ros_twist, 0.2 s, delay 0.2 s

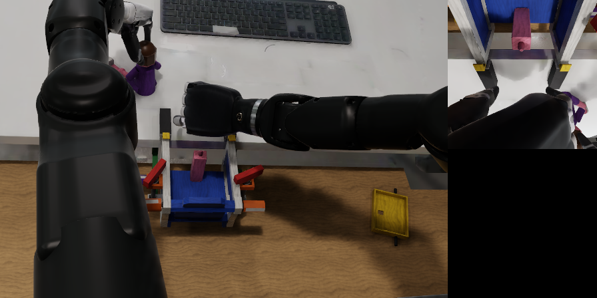R 538 128 50, 51 3 -86, -6 100 0, 62, tips -22 77 170, -24 153 176, -27 102 120, -46 104 116, -64 103 111. L 643 232 91, -4 -25 -97, 99 -14 -1, 35, tips -6 88 165, -5 143 176, 7 99 121, 26 105 118, 44 109 116. Camera 8 192 713, 57 -13 -81, -2 -99 14

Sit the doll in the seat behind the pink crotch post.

right_twist: {linear: {x: 0.000, y: 0.000, z: 0.000}, angular: {x: 0.00, y: 0.00, z: 0.00}}
right_gripper: {position: 0.059}
right_thumb: {thumb_x: 0.000, thumb_y: 0.000, thumb_z: 0.000}
right_index: {index_x: 0.000, index_y: 0.000, index_z: 0.000}
right_middle: {middle_x: 0.000, middle_y: 0.000, middle_z: 0.000}
right_ring: {ring_x: 0.000, ring_y: 0.000, ring_z: 0.000}
right_little: {little_x: 0.000, little_y: 0.000, little_z: 0.000}
left_twist: {linear: {x: 0.000, y: 0.007, z: 0.084}, angular: {x: 0.00, y: 0.00, z: 0.00}}
left_gripper: {position: 0.000}
left_thumb: {thumb_x: 0.000, thumb_y: 0.000, thumb_z: 0.000}
left_index: {index_x: 0.000, index_y: 0.000, index_z: 0.000}
left_middle: {middle_x: 0.000, middle_y: 0.000, middle_z: 0.000}
left_ring: {ring_x: 0.000, ring_y: 0.000, ring_z: 0.000}
left_little: {little_x: 0.000, little_y: 0.000, little_z: 0.000}
